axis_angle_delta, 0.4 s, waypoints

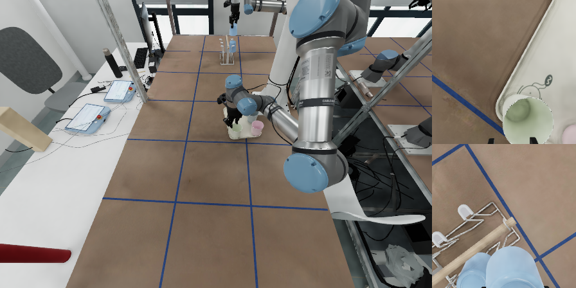R 280 -746 263, 0 0 -100, -55 -84 0, 63. L 299 362 145, -8 -7 -99, -77 -63 11, 41. Camera 377 1054 914, 3 -58 -82, -100 -4 -1

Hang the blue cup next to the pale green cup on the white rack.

right position: 0.2 0.0 -5.8; gripper: 4.0
left position: 0.3 0.0 -3.7; rotation: 0.13 -0.98 0.15 0.2; gripper: 4.1
